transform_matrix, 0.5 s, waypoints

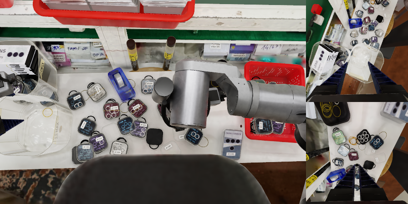R 277 -75 94, 7 -1 -100, -98 -19 -7, 13. L 271 303 222, 15 -38 -91, -93 -37 0, 67. Camera 148 -20 887, 19 0 -98, -2 -100 0
right matrix: 0.189 -0.979 0.073 0.277 -0.982 -0.190 -0.009 -0.075 0.022 -0.070 -0.997 0.094; gripper: 0.013
left matrix: 0.338 -0.929 0.153 0.271 -0.849 -0.371 -0.375 0.303 0.405 -0.003 -0.914 0.222; gripper: 0.067

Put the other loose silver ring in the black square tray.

right matrix: 0.196 -0.974 0.116 0.318 -0.980 -0.199 -0.017 -0.101 0.040 -0.110 -0.993 0.101; gripper: 0.000
left matrix: 0.338 -0.928 0.154 0.271 -0.849 -0.371 -0.376 0.303 0.406 -0.004 -0.914 0.222; gripper: 0.066
